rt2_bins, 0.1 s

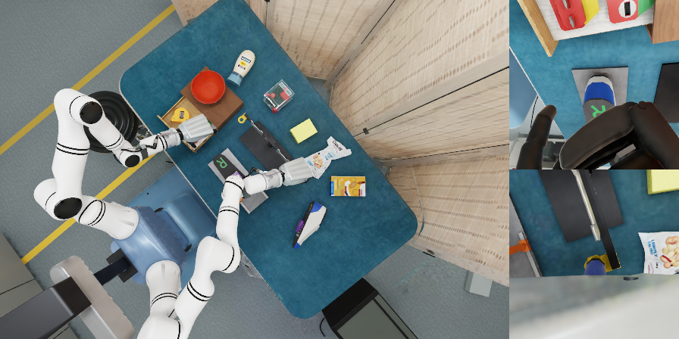R 565 -123 169, 0 15 -99, 96 -28 -4, 21, tips -30 83 133, -35 119 133, -30 80 72, -46 83 66, -64 89 60. L 381 194 152, -12 -48 -87, 99 -11 -7, 82, tips 36 54 139, 38 150 136, 32 81 71, 49 85 65, 65 90 57. Camera 438 -59 1235, 2 3 -100, 78 -63 -1

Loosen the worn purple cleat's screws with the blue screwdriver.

0 128 128 128 128 128 128 153 128 125 129 128 131 129 128 128 128 128 128 128 128 128 128 128 128 128 128 128 128 23 128 128 128 128 128 128 128 128 128 128 128 128 128 128 128
